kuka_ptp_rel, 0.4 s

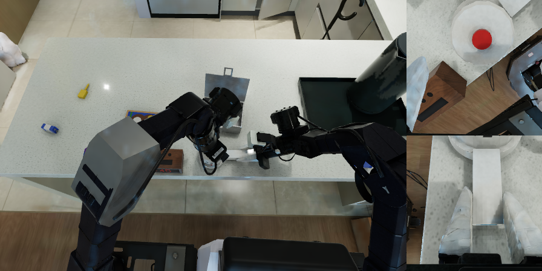R joints 25 129 -64 -6 46 -54, 329 -31 26, -3 81 -58, 100 3 -1, 26. L joints -40 121 -102 57 3 4, 317 68 110, 14 -11 -98, -68 -73 -1, 97. Camera 72 74 691, 43 2 -90, 4 -100 0

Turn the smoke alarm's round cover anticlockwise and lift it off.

R: PTP_REL {A1 -0.09, A2 1.18, A3 0.75, A4 -1.81, A5 0.07, A6 -0.11}
R: GRIP(0.0)
L: GRIP(97.8)
